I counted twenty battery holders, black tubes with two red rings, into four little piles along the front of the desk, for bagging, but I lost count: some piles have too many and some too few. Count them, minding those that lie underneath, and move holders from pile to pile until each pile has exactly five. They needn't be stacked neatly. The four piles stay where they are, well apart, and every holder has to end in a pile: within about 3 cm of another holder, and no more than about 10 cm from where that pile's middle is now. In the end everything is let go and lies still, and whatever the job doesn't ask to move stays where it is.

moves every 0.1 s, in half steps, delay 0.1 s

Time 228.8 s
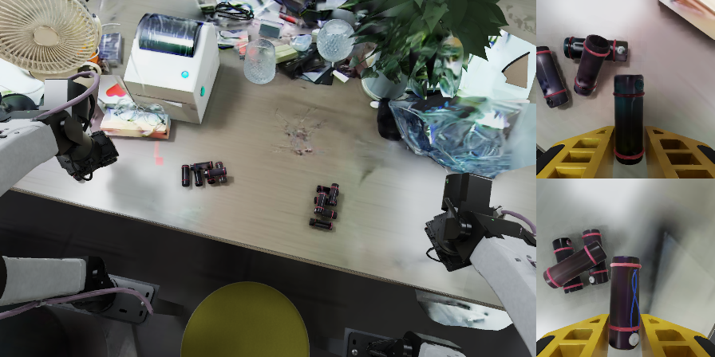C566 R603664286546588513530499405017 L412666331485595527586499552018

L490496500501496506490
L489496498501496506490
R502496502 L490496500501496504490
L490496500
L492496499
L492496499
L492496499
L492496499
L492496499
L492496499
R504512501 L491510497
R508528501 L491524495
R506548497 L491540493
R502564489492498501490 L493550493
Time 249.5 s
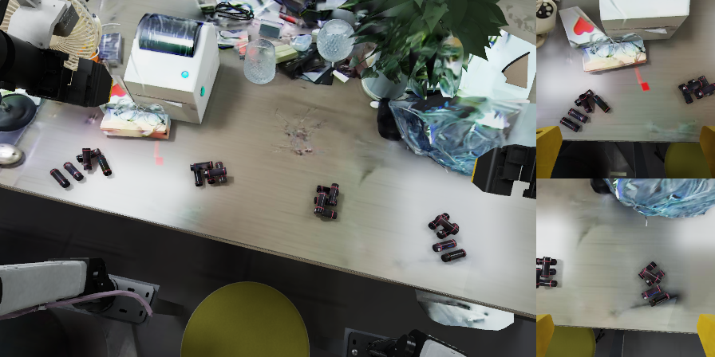C566 R594603297506589544599502483093 L428603332510589545598500479093

L499496496
L500496498
L500496498
L499496496
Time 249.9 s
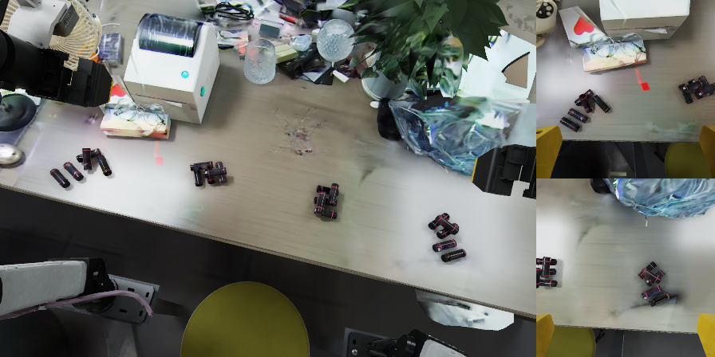C566 R594603297506589544599502483093 L428603332510589545598500479093

L499496496
L500496498
L500496498
L500496498
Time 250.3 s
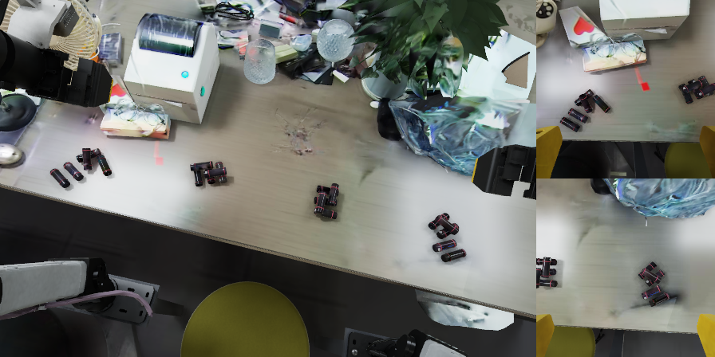C566 R594603297506589545599502483093 L428603332510589545598500479093

L499496496
L499496496
L500496498
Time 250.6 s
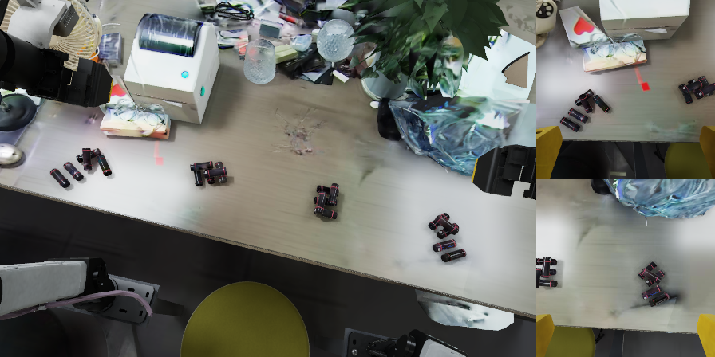C566 R594603297506589545599502483093 L428603332509589545598500479093

done
